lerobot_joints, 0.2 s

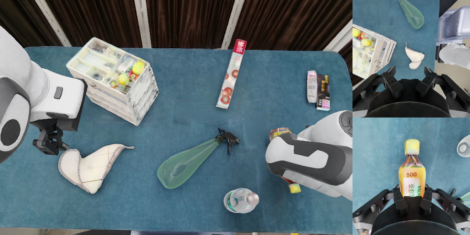R joints 5 1 -23 -163 1 163 106, 340 -368 67, 0 1 -100, -15 99 1, 56. L joints -1 -41 -1 -153 0 112 45, 329 241 326, 0 1 -100, -100 4 0, 85. Camera 164 -11 855, 36 1 -93, 5 -100 1
{"right_j1.pos": 4.6, "right_j2.pos": 0.6, "right_j3.pos": -23.3, "right_j4.pos": -163.1, "right_j5.pos": 1.5, "right_j6.pos": 163.5, "right_j7.pos": 106.2, "right_grip.pos": 66, "left_j1.pos": -0.7, "left_j2.pos": -41.0, "left_j3.pos": -0.9, "left_j4.pos": -152.8, "left_j5.pos": 0.2, "left_j6.pos": 111.6, "left_j7.pos": 45.5, "left_grip.pos": 100}

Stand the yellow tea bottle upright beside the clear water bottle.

{"right_j1.pos": 4.6, "right_j2.pos": 0.0, "right_j3.pos": -23.5, "right_j4.pos": -163.7, "right_j5.pos": 1.0, "right_j6.pos": 163.7, "right_j7.pos": 106.5, "right_grip.pos": 19, "left_j1.pos": -0.7, "left_j2.pos": -41.0, "left_j3.pos": -0.9, "left_j4.pos": -152.8, "left_j5.pos": 0.2, "left_j6.pos": 111.6, "left_j7.pos": 45.5, "left_grip.pos": 100}
